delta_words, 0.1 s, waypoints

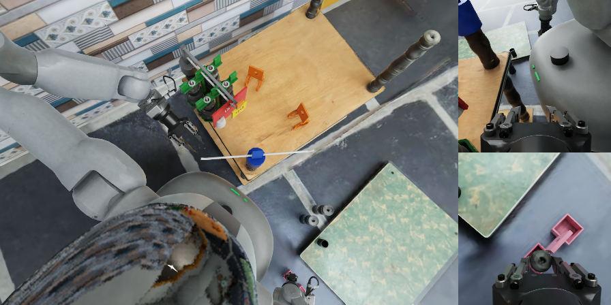R 276 1196 -313, 25 97 -3, -13 0 -99, 33. L -110 872 212, 58 66 -47, -76 24 -60, 39. Camera 1257, 0 98 21, 100 0 0

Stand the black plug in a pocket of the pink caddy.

R right 4 up 1 near 1 tipaway 0 close 33 L right 0 tipaway 0 open 1
